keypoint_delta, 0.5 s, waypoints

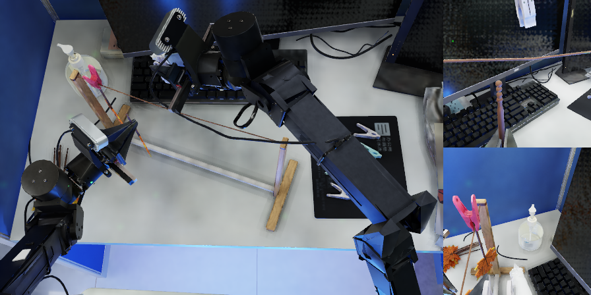R -146 648 422, -87 35 34, 37 1 93, 16. L -217 755 359, 67 0 74, 74 0 -67, 2. Camera 987, -6 92 38, 100 6 0

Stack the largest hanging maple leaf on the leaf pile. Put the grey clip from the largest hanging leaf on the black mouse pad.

R562514513527549504515549474 L478501475478536517482538508
